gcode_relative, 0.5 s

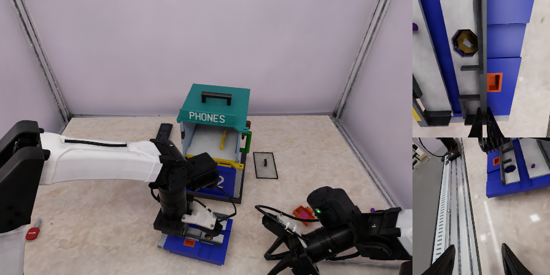R 85 -132 71, -11 82 -56, 88 -18 -43, 59. L 180 82 61, -1 1 -100, -96 27 1, 7. Camera -174 19 664, 76 -2 -65, -2 -100 0

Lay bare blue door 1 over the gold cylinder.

T1 G91 G1 X0.0 Y0.0 Z0.0 A0.0 B0.0 C0.0 S59.8
T2 G91 G1 X-0.4 Y0.1 Z-0.3 A0.0 B0.0 C0.0 S0.0
